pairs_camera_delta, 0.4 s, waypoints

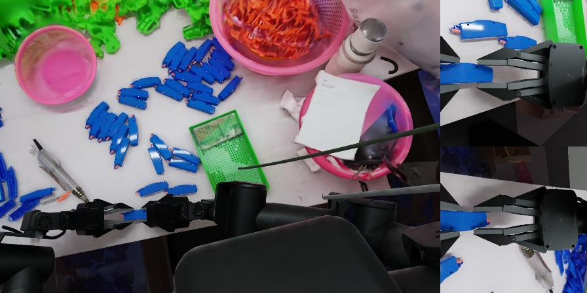R -192 182 828, -81 17 56, -7 -98 19, 24. L -250 185 826, 71 9 70, 7 98 -19, 25. Camera 886, 0 -19 -98

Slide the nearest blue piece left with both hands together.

R: position x=-14 y=+2 z=+2 rotation rx=+0.1 ry=-0.1 rz=-0.2 grip=-11 | L: position x=-14 y=+4 z=-1 rotation rx=+0.1 ry=-0.1 rz=-0.2 grip=-12
